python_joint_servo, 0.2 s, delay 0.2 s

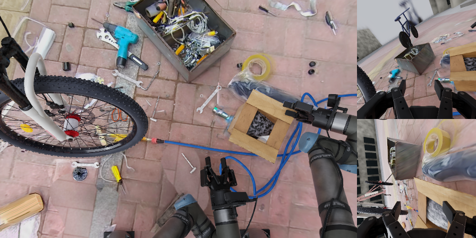R joints -108 -112 -108 -39 150 15, 590 -395 204, 38 78 -50, -24 -44 -87, 87. L joints -145 -108 -123 17 146 0, 393 -102 269, 95 7 -30, -8 -88 -47, 65. Camera 424 33 1199, 13 0 -99, -2 -100 0
right.servo_j([-1.886, -1.958, -1.876, -0.678, 2.618, 0.259])
right.gripper.move(0.087)
left.servo_j([-2.530, -1.886, -2.148, 0.297, 2.550, 0.007])
left.gripper.move(0.065)

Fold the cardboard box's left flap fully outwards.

right.servo_j([-1.619, -1.855, -1.998, -0.442, 2.317, 0.602])
